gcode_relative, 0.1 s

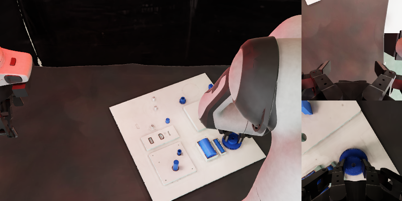R 398 -333 36, 0 0 -100, -20 -98 0, 31. L 324 256 289, -3 -3 -100, -100 -5 3, 85. Camera -128 -50 961, 59 -2 -81, -4 -100 0

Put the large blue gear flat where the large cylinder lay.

T1 G91 G1 X0.8 Y-0.2 Z-1.5 A0.0 B0.0 C0.0 S0.0
